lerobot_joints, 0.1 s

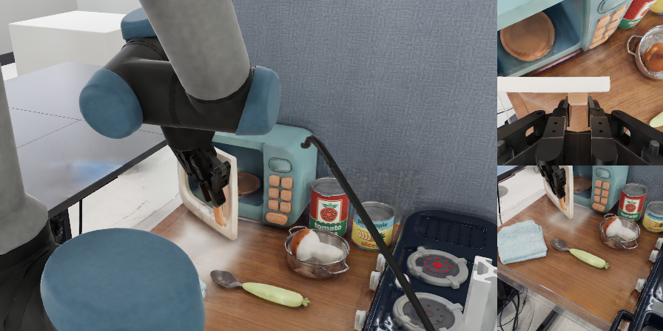R joints -174 -90 140 -156 -100 32, 399 137 93, 27 -14 -95, -45 -89 0, 18. Camera -267 -222 479, 83 37 -41, 41 -91 0
{"j1.pos": -173.7, "j2.pos": -89.6, "j3.pos": 140.4, "j4.pos": -156.1, "j5.pos": -99.6, "j6.pos": 31.9, "grip.pos": 21}

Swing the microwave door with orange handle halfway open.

{"j1.pos": -171.3, "j2.pos": -90.1, "j3.pos": 140.3, "j4.pos": -154.2, "j5.pos": -101.4, "j6.pos": 39.0, "grip.pos": 0}
